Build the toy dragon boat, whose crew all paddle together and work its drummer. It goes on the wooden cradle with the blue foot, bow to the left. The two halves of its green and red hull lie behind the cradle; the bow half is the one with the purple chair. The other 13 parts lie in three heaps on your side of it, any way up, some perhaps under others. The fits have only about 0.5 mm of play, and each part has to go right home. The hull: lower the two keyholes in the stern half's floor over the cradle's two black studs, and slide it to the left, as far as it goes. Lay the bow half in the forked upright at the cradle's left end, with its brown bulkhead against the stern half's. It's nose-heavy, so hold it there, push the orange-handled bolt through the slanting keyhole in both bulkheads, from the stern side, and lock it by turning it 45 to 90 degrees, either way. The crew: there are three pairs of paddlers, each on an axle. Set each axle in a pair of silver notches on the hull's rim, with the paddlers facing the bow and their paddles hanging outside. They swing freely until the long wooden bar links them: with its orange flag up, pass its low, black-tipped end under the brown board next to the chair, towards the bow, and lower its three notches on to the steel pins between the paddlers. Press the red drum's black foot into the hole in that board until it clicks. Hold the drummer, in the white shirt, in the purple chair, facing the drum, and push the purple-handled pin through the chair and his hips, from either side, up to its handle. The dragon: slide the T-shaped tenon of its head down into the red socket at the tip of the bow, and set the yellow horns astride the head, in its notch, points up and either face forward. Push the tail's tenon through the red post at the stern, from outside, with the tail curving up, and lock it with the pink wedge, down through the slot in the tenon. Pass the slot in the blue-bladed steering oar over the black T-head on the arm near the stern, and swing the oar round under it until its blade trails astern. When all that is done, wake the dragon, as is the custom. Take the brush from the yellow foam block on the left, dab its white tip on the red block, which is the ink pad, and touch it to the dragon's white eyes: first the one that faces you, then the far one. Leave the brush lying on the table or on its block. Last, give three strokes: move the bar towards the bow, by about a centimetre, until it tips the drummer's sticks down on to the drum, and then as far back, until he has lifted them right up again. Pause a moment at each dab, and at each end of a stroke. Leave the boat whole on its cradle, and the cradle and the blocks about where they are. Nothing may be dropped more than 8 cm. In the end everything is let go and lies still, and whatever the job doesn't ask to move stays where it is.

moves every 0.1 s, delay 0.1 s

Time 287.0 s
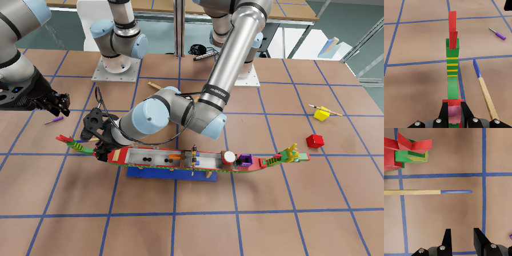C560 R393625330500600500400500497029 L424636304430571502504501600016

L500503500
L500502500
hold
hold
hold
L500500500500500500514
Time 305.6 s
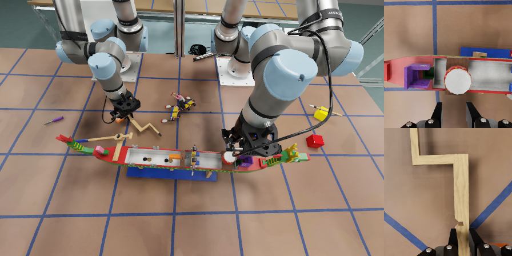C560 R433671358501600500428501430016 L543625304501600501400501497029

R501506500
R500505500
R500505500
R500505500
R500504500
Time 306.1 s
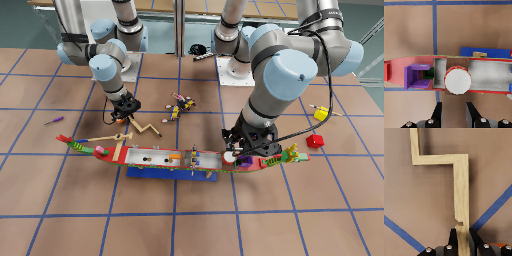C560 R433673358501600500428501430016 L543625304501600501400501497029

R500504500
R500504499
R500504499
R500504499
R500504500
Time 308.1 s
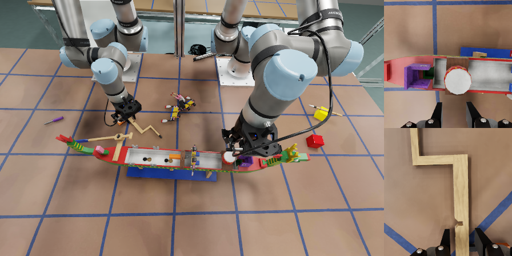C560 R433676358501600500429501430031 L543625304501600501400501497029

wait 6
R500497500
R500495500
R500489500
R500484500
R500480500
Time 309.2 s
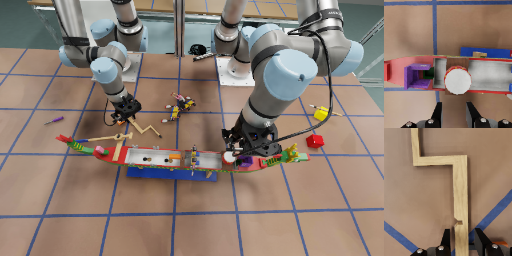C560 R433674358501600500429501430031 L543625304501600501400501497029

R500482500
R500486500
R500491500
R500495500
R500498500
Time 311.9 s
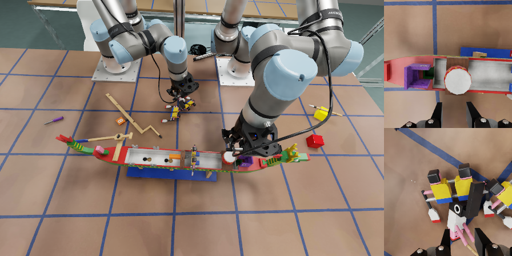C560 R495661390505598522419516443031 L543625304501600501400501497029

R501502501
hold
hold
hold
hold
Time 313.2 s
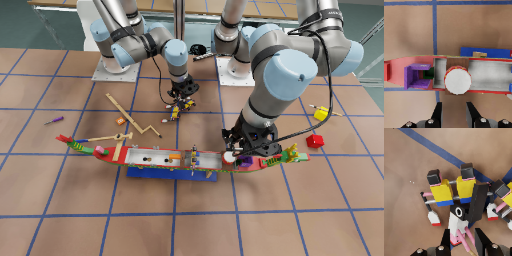C560 R495665391505598521419516443031 L543625304501600501400501497029

R500520506
R500517505
R501519506
R501520506
R501517505
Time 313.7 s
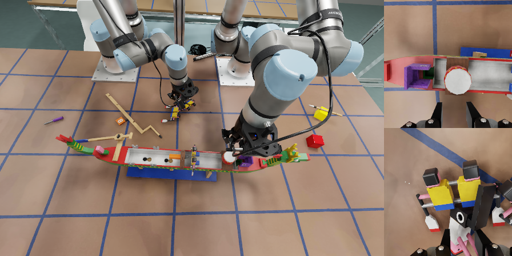C560 R495671392505598521420517443031 L543625304501600501400501497029

R501514505
R500511504
R500507503
R500505502
R500503502501500500470
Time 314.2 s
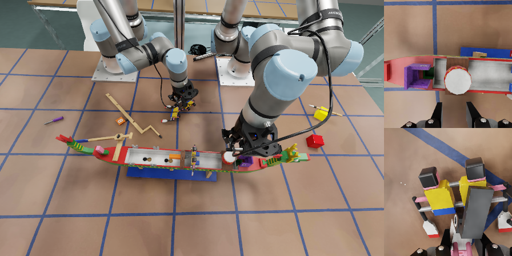C560 R495674393505598521420517443031 L543625304501600501400501497029

R500502502501500500470
R500501502501500500470
hold
R500500501500500500476
R500500501500500500476
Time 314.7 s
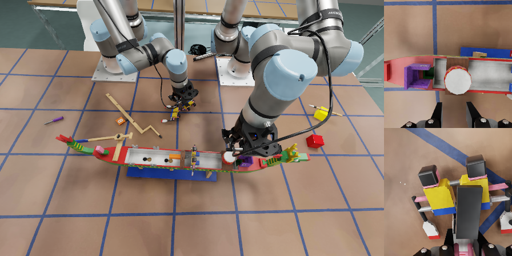C560 R495675393505597522420517443025 L543625304501600501400501497029

R500500500500500500476
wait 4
R500498500
R500496500
R500490500
R500484500
R500479499
R501476499
R501474499
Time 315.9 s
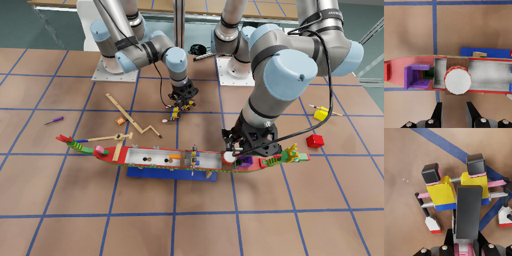C560 R495672394505597523420517443025 L543625304501600501400501497029

R501474499
R501474499
R501480499
R501486499
R501491499
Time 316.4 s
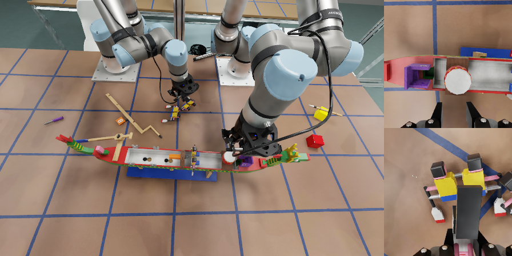C560 R495665394505597523420517443025 L543625304501600501400501497029

R501495499
R501497499
hold
hold
hold
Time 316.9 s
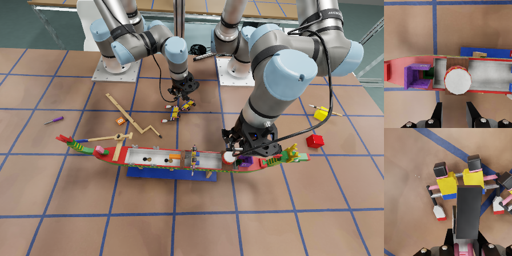C560 R495663394505597522420517443025 L543625304501600501400501497029

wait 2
R499501499
R499500497500503500490
R498498494500507499490
R497496490500513499490
R495493486500519498490
R494490481499525498490
R492487477499530497490
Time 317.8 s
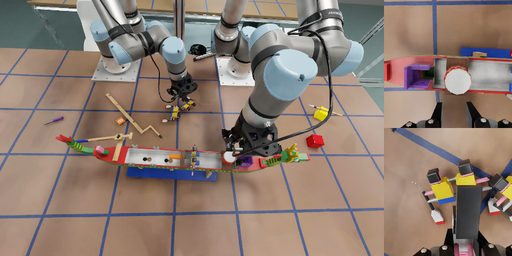C560 R495662391508597521415518451025 L543625304501600501400501497029

R491485473500535496490
R489483469500539495490
R487481466501543494490
R485478463502547494490
R483476461503550493490
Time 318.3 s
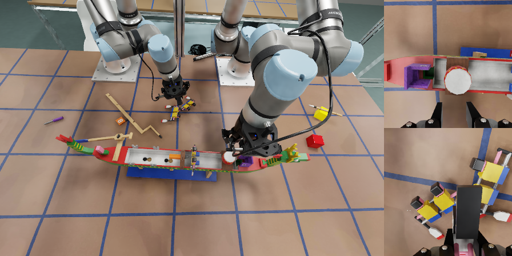C560 R492657382521597515403522489024 L543625304501600501400501497029

R480474459504553492490
R478473458504555490490
R475471457505556489490
R473470457506557488490
R471468457507558486490
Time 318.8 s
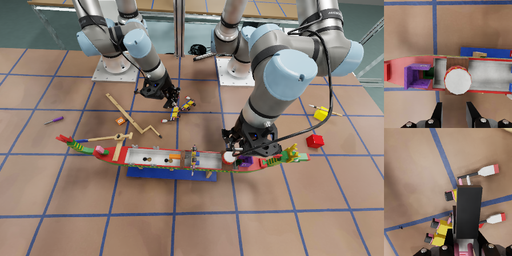C560 R486650369535594503415530543024 L543625304501600501400501497029

R469467457508558485490
R467467459508557484490
R465467460509556483490
R464467463509554482490
R463467465509553481490
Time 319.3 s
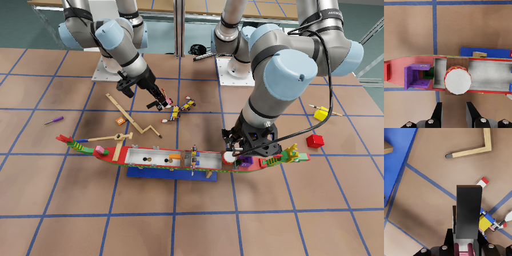C560 R476640357546587486460535585024 L543625304501600501400501497029

R463467468509551480490
R463468470509548480490
R464469473508545480490
R465470476508542480490
R466472479507539480490
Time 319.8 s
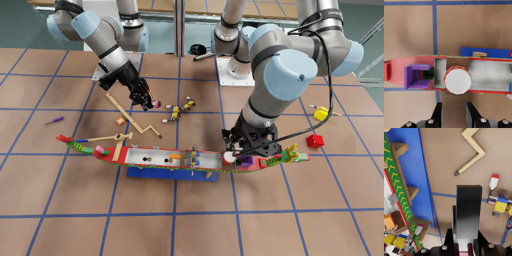C560 R465630347552579468514529595024 L543625304501600501400501497029

R468474482507536481490
R471477484506532482490
R474479487505528484490
R477482489505524486490
R481485491504520488490
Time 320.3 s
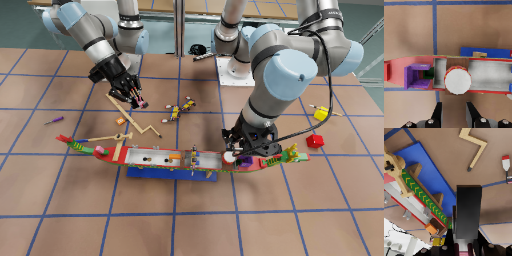C560 R457623342552572455550517585024 L543625304501600501400501497029

R485488493503516490490
R489491496502511493490
R493494497501507495490
R496497499501504497490
R498498500
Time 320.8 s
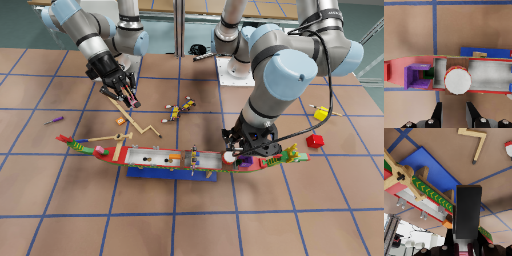C560 R453620340552569449562511578025 L543625304501600501400501497029

hold
hold
hold
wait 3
L499501499499501501500
L497502497497504501500
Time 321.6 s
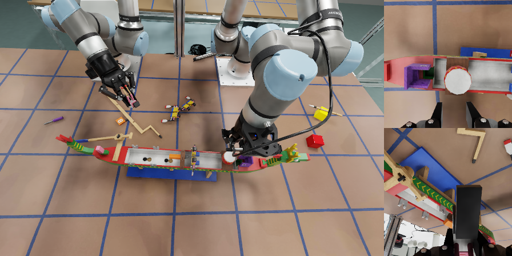C560 R453620340552569449563510577025 L543625304501600501400501497029

L492505493495508502500
L487507489492513502500
L480509485488518502500
L473510483485523502500
L467511481481528502500
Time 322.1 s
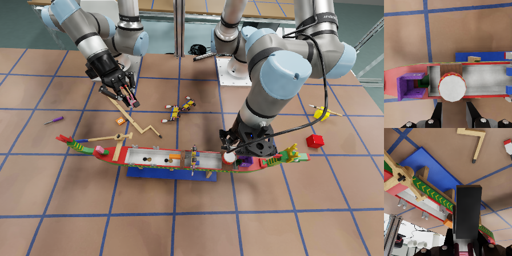C560 R453620340552569449563510577025 L541627302499600495400499507029

L462510480478532502500
L458508481475536501500
L454506483473539500500
L451502487470542498500
L449498492468543496500
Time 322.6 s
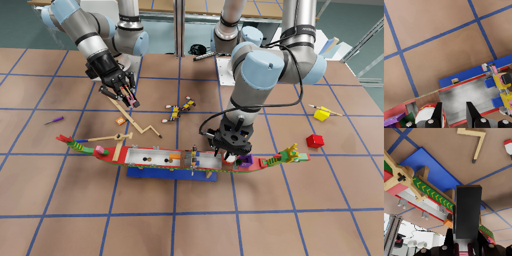C560 R453620340552569449563510577025 L528630295490595471410504543029

L447493498466544494500
L447488504464544492500
L448484510463543490500
L450480517463542489500
L452477523463540487500
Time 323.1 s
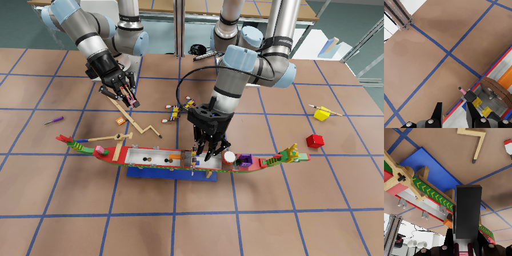C560 R453620340552569449563510577025 L514628295479583448435527571029

L455474528463537487500
L459473532464534486500
L463472535466531486500
L468473536468527487500
L473475535471523488500
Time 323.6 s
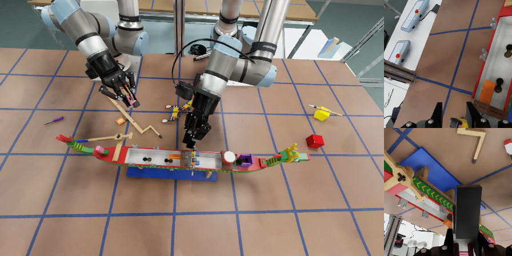C560 R453620340552569449563510577025 L500620303465562430472564571029

L477478532475519490500
L482481527480515492500
L487486520485511494500
L492491514490507496500
L495494508494504498500
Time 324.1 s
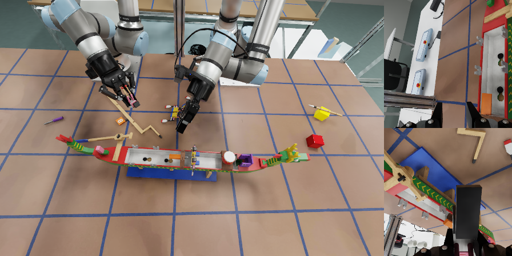C560 R453620340552569449563510577025 L494615311458550424489580559029

L497497505497502499500
L498498503
L499499502
hold
hold
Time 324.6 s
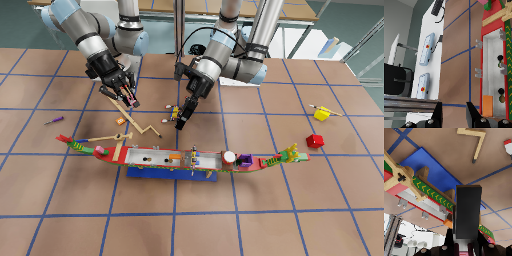C560 R453620340552569449563510577024 L493614313456548424491582556029

hold
L498500500499501499500
L491500503494506497500
L481501507488512493500
L470502513480519489500
L460503522472526485500
L452503531465531482500
